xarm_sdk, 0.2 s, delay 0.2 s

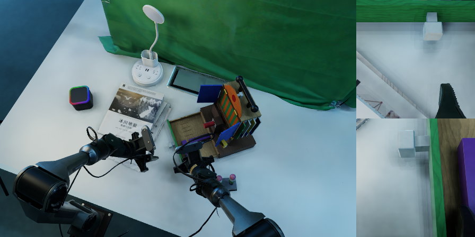R 325 47 29, 49 38 -78, 60 -80 -1, 18. L 283 172 59, 34 -49 -80, -79 -61 4, 32. Camera 31 -19 1020, 39 15 -91, 35 -94 0
right.set_servo_cartesian([325.3, 47.3, 29.2, -179.1, -38.3, 36.6])
right.set_gripper_position(149)
left.set_servo_cartesian([283.1, 172.2, 58.5, 177.4, -36.8, -50.8])
left.set_gripper_position(273)

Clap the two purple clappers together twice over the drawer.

right.set_servo_cartesian([327.3, 45.5, 30.3, -179.1, -38.4, 36.0])
right.set_gripper_position(0)
left.set_servo_cartesian([294.6, 174.2, 70.6, 180.3, -38.6, -51.5])
